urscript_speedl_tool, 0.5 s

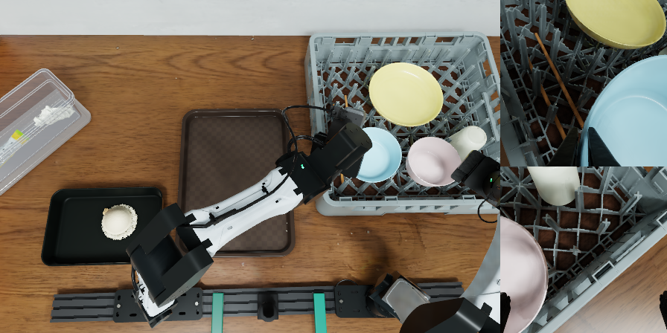R 487 703 227, 31 88 37, 77 0 -63, 95. L 216 714 320, 51 62 60, 85 -26 -45, 6. Camera 907, 0 94 35, 100 0 0

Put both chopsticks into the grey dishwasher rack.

speedl(in_tool([0.000, 0.000, 0.000, 0.00, 0.00, 0.00]), a=5) # right
rq_move(1) # right
speedl(in_tool([-0.058, -0.024, 0.053, 0.09, -0.16, 0.03]), a=5) # left
rq_move(255) # left
